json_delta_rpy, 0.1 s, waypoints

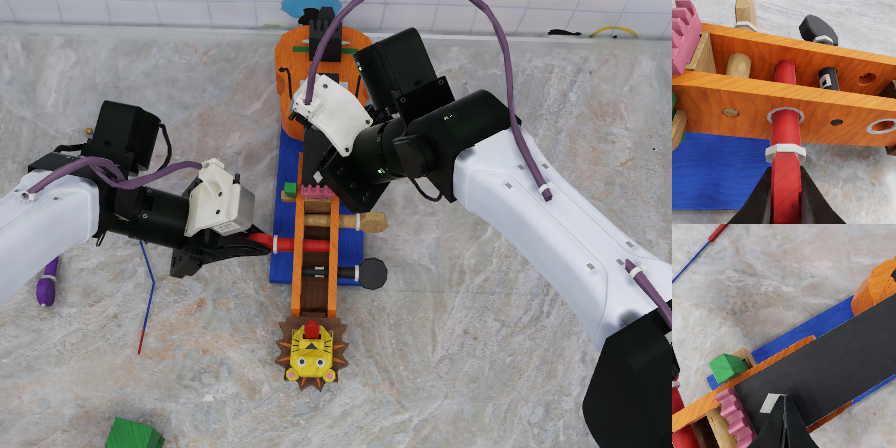R 432 6 152, 31 52 -80, 85 -52 0, 0. L 363 80 101, -1 -87 -50, -100 2 -1, 11. Camera 1 8 841, 47 -2 -88, 1 -100 2

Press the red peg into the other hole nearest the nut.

{"right": {"position": {"x": -13.9, "y": -12.1, "z": -24.0}, "rotation": {"roll": -1.5, "pitch": 2.1, "yaw": -0.3}}, "left": {"position": {"x": 2.0, "y": 2.0, "z": 2.0}, "rotation": {"roll": 0.1, "pitch": 0.0, "yaw": 0.3}, "grip": 0.26}}
